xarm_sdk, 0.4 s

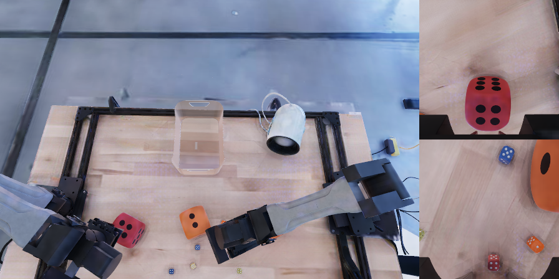R -89 -112 13, -10 23 -97, 93 37 -1, 45. L -77 254 134, 0 -1 -100, 43 90 -1, 28. Camera -144 5 884, 40 -2 -91, -2 -100 1
right.set_servo_cartesian([-88.6, -111.7, 13.1, -179.5, -14.5, 111.4])
right.set_gripper_position(519)
left.set_servo_cartesian([-76.9, 253.8, 133.7, -179.4, 0.1, 154.3])
left.set_gripper_position(319)

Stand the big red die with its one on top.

right.set_servo_cartesian([-91.1, -92.6, 18.2, -180.0, -18.2, 111.5])
right.set_gripper_position(520)
left.set_servo_cartesian([-77.0, 253.7, 133.8, -179.4, 0.1, 154.3])
left.set_gripper_position(320)
